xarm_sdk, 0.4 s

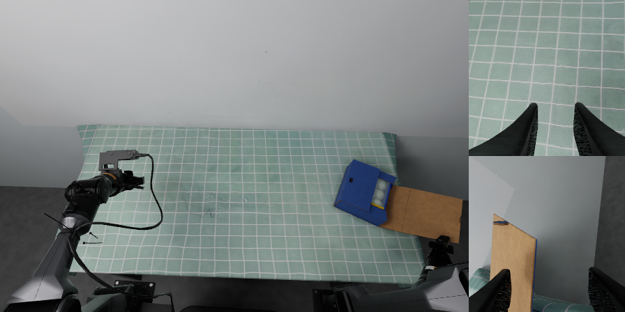R 164 -636 84, 65 -67 -36, -66 -25 -71, 60. L 326 336 184, 58 12 -81, 11 -99 -6, 29. Camera -7 -4 911, 50 1 -87, 3 -100 0
right.set_servo_cartesian([163.8, -636.3, 84.4, -117.2, -37.2, -118.7])
right.set_gripper_position(512)
left.set_servo_cartesian([325.7, 336.4, 184.4, -175.7, -35.9, 4.0])
left.set_gripper_position(246)

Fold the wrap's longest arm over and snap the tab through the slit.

right.set_servo_cartesian([208.5, -655.7, 97.9, -117.2, -38.0, -118.1])
right.set_gripper_position(514)
left.set_servo_cartesian([325.7, 336.4, 184.4, -175.8, -36.0, 4.1])
left.set_gripper_position(254)
